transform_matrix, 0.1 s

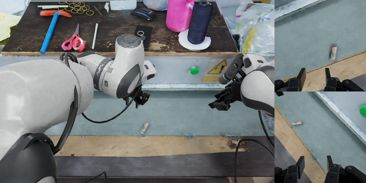R 429 -276 293, 28 35 -89, 79 -62 0, 44. L 481 29 198, 6 -1 -100, -35 -94 -1, 40. Camera -2 7 933, 59 0 -80, 0 -100 0
right matrix: 0.551 0.788 0.276 0.429 0.704 -0.616 0.353 -0.276 0.448 0.000 -0.894 0.293; gripper: 0.044
left matrix: 0.934 -0.353 0.060 0.481 -0.353 -0.936 -0.010 0.029 0.059 -0.011 -0.998 0.198; gripper: 0.040

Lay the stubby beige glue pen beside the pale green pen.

right matrix: 0.552 0.787 0.277 0.429 0.703 -0.617 0.354 -0.276 0.450 -0.001 -0.893 0.293
left matrix: 0.924 -0.377 0.068 0.480 -0.376 -0.926 -0.031 0.005 0.074 0.003 -0.997 0.173; gripper: 0.039
